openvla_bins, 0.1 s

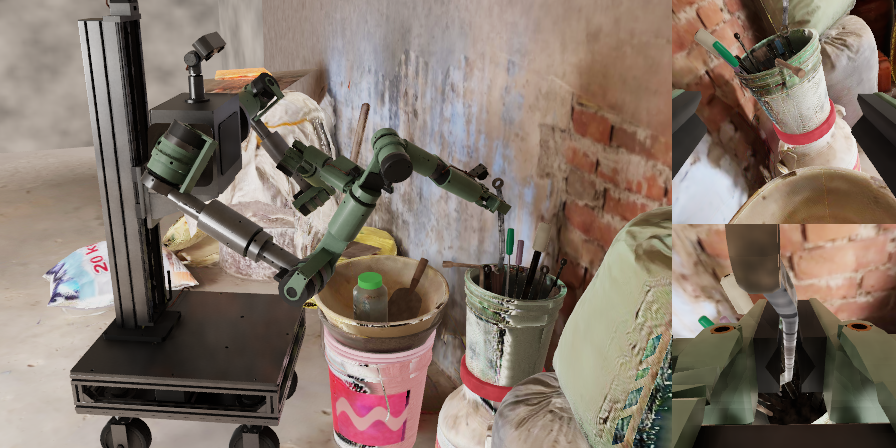R 355 -41 1458, 79 35 51, 32 48 -82, 8. L 122 -68 1822, 68 48 -55, -73 53 -43, 74. Camera 1384, 0 -94 -34

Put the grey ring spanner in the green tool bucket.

136 144 137 123 128 134 0 128 128 128 128 128 128 254
